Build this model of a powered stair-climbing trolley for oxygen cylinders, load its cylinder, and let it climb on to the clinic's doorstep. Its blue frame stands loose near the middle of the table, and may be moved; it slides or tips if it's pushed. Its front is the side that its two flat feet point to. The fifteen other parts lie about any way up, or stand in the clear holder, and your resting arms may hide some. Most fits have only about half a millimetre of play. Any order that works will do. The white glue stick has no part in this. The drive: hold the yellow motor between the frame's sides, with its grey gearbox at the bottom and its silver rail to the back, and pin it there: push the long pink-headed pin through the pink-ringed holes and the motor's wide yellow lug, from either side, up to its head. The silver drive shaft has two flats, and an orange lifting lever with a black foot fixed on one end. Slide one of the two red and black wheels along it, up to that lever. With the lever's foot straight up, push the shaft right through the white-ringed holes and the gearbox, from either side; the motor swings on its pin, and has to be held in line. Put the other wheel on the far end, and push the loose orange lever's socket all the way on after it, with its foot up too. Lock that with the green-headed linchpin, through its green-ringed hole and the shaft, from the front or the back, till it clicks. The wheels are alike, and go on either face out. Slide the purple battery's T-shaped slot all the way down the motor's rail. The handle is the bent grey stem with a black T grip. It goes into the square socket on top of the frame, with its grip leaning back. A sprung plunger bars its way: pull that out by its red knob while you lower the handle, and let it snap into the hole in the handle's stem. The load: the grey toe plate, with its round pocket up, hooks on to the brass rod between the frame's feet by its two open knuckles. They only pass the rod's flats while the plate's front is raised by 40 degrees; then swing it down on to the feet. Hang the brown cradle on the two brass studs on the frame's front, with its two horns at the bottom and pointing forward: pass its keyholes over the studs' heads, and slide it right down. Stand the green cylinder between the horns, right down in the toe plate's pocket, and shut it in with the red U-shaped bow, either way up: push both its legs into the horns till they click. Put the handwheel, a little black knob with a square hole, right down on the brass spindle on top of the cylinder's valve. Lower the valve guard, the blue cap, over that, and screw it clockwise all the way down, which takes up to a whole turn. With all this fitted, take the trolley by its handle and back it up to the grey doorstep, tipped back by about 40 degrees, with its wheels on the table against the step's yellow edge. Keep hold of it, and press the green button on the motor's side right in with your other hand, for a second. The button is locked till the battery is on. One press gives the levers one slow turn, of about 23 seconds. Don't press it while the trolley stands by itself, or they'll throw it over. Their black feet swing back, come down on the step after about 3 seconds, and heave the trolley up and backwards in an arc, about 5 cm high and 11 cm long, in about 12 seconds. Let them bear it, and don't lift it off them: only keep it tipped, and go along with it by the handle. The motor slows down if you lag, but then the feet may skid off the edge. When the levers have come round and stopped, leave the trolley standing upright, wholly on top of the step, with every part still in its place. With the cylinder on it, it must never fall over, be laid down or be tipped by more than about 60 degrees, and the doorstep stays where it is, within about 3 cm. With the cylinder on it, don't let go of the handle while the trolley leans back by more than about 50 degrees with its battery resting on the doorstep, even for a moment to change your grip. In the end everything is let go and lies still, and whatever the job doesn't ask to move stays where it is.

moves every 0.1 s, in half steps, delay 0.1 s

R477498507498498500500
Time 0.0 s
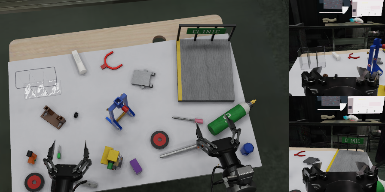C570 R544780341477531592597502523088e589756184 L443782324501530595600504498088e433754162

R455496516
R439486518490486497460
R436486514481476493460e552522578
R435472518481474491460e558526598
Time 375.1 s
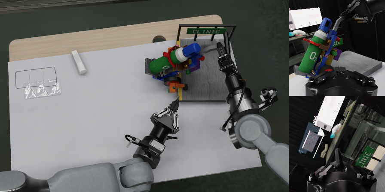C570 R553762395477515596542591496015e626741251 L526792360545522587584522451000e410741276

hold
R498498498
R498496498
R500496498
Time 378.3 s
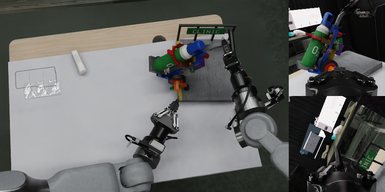C570 R556758395477514596542591497015e628738251 L526792360545522587584522451000e410741276

R502500500
R502500500
R504500499
R504500499
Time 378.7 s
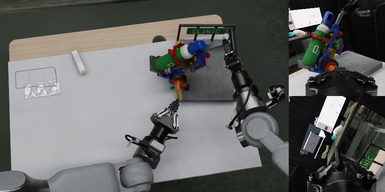C570 R557757395477514596542591497015e628738250 L526792360545522587584522451000e410741276

R502500498
R502500498
R502500498
R502500498
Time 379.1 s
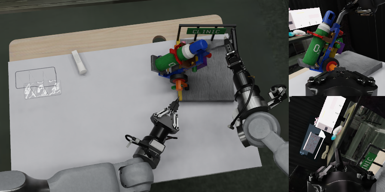C570 R558757395477514596542591497015e629737250 L526792360545522587584522451000e410741276

R502500498
R502500498
R502498498
R502498498
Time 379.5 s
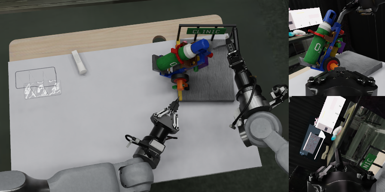C570 R559756395477515596542591496015e629736250 L526792360545522587584522451000e410741276

R502500498
R502500498
R502500498
R502498498
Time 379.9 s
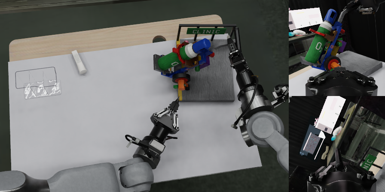C570 R560756395477514596542591496015e630735249 L526792360545522587584522451000e410741276

R502498498
R502498498
R502498498
R502498498
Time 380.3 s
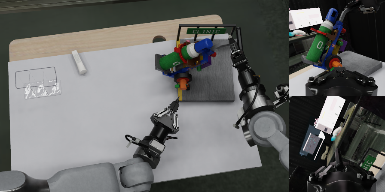C570 R561755395477515596542591496015e631734249 L526792360545522587584522451000e410741276

R502500498
R502500498
R502500498
R502500498
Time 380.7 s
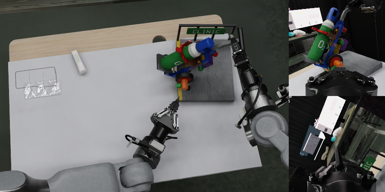C570 R562755395477515596542591496015e631734249 L526792360545522587584522451000e410741276

R504500499
R504500499
hold
hold
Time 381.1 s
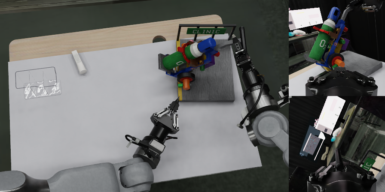C570 R564754395477514596542591496015e632733248 L526792360545522587584522451000e410741276

hold
R496502499
R496504497
R496504497
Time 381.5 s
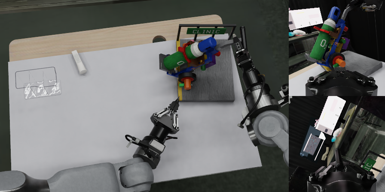C570 R564754395477514596542591497015e632733248 L526792360545522587584522451000e410741276

R496506497
R496506497
R496508497
R498508498
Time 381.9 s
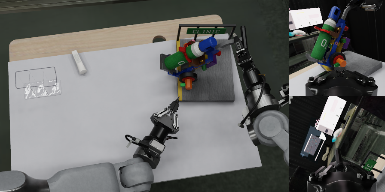C570 R564753395477514596542591497015e632732248 L526792360545522587584522451000e410741276

R501508496
R503508496
R503508496
R503508496
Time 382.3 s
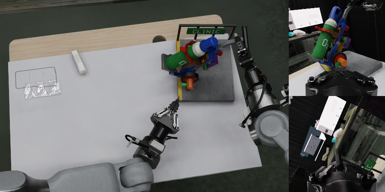C570 R565753395477514596542591497015e632732248 L526792360545522587584522451000e410741276

R504508499
R504508499
R506508499
R506508497
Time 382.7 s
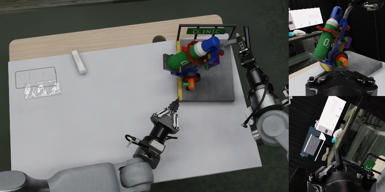C570 R566753395477514596542591497015e633731247 L526792360545522587584522451000e410741276

R504506497
R504506499
R504506499
R504506497
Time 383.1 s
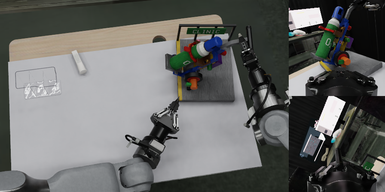C570 R568754395477514596542591497015e633730247 L526792360545522587584522451000e410741276

R504506497
R504506499
R504506499
R504506499
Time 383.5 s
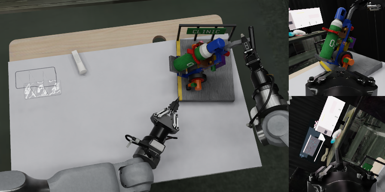C570 R570754395477514596542591497014e634729246 L526792360545522587584522451000e410741276

R504506499
R506506499
R506504499
R506504499
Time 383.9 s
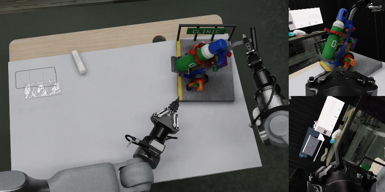C570 R572755394477515596542591496014e634728246 L526792360545522587584522451000e410741276

R506502499
R506502499
R506500501
R508500501
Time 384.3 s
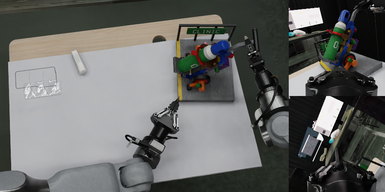C570 R573757394477515596542591496014e635728245 L526792360545522587584522451000e410741276

R508498501
R508496501
R510496503
R510498503
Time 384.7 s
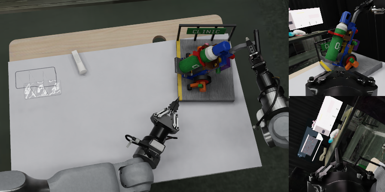C570 R574758394476515596542591496014e635727245 L526792360545522587584522451000e410741276

R510498501
R512500502
R512502502
R512504504
